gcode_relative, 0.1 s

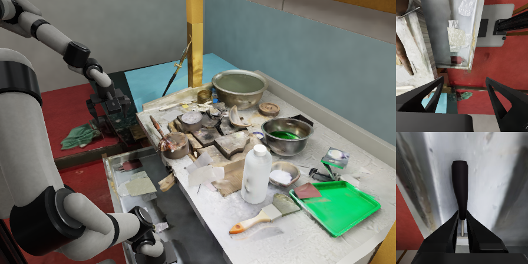R 270 -280 20, -1 0 -100, 100 -7 -1, 16. L 303 173 289, 0 -1 -100, -100 2 0, 89. Camera 149 -741 839, 39 72 -57, 88 -48 0

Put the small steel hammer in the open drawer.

T1 G91 G1 X-0.3 Y-0.3 Z-0.1 A-0.1 B0.1 C-0.5 S33.9
T2 G91 G1 X0.0 Y0.0 Z0.0 A0.0 B0.0 C0.0 S89.6
